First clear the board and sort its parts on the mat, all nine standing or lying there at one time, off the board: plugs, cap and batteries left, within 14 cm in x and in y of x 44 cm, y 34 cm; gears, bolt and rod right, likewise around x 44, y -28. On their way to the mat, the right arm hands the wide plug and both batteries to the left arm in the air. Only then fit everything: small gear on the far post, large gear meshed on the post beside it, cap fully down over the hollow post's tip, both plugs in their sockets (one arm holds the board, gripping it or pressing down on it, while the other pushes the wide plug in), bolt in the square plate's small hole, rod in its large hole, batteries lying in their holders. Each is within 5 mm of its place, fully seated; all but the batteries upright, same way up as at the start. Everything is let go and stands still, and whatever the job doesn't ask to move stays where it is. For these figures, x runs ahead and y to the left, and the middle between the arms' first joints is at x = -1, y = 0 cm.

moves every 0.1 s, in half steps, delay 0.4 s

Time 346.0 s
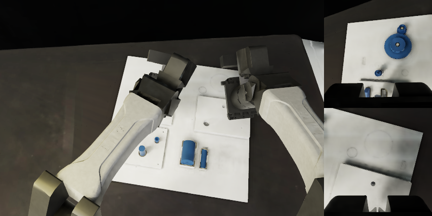C564 R550677323499593537599497510003 L497676329487583555596524486009

L512502502499508496491
L508500501499506496491
L506498501
hold
hold
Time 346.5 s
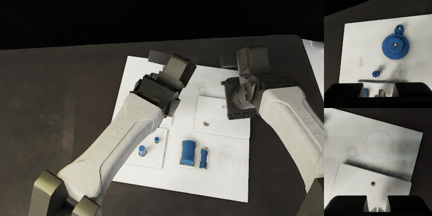C564 R550677323499593537599497510003 L499677330490583555596522484009

hold
hold
hold
hold
hold
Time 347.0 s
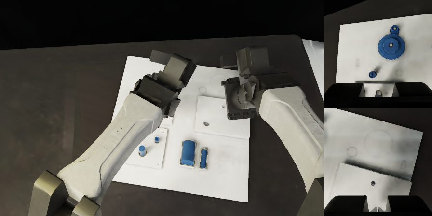C564 R550677323499593537599497511003 L500677330493583555596520482009

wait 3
R498506502 L496498501
R497512504 L496498501
R499516504 L496498501
R499522504 L494498503
R499526506 L494498503
R499530506 L496498503
R499534504 L498496502
R499538504
R500540500
R501544496
R501542496
R498538498
R498534500
R500532500
R500532498
